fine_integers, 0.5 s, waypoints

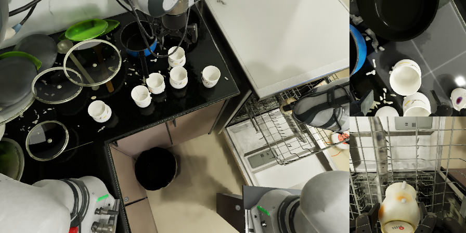R 462 -504 -195, 20 8 -98, -39 92 0, 67. L 545 55 118, 0 2 -100, -15 -99 -2, 89. Camera 66 -2 718, 32 6 -94, 7 -100 -4
46233,-50446,-19491,-5776,28728,563,6656,54495,5481,11841,-31119,2334,-24,8920

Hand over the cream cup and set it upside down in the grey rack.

49353,-49230,-25718,-5761,27199,1092,2639,55069,5539,10609,-31193,2667,60,8893
